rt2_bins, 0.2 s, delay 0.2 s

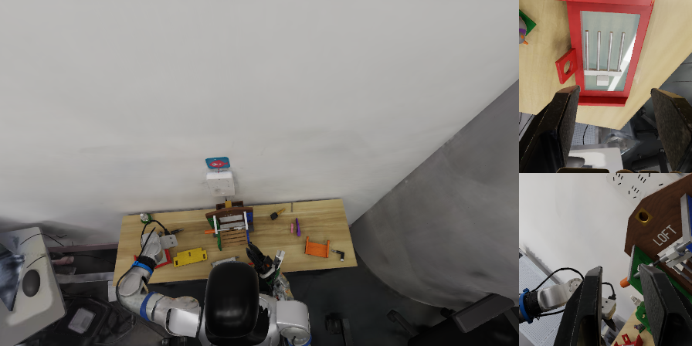R 206 -24 210, 69 63 36, 63 -28 -72, 24. L 206 348 84, -13 26 -96, -93 -36 3, 48. Camera 30 -40 1205, 43 -2 -90, -1 -100 2

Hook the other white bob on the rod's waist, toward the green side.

0 128 128 128 128 128 128 178 128 127 128 127 128 128 100
